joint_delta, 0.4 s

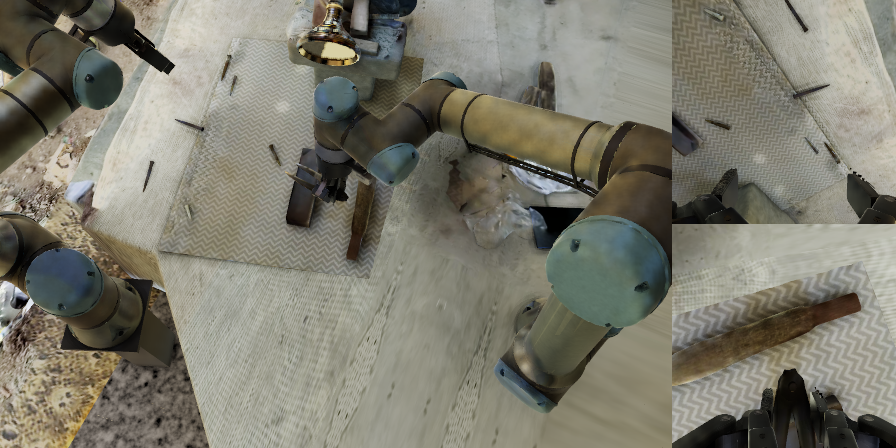R joints 138 -80 108 -118 -91 -12, 252 -3 131, 1 0 -100, -87 50 -1, 33. L joints 59 -112 115 -116 -95 11, 424 355 325, 29 -25 -92, 67 75 1, 87. Camera -295 -17 1115, 43 1 -90, 5 -100 1

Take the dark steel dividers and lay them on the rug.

R500500500500500500467 L371631528385386752501
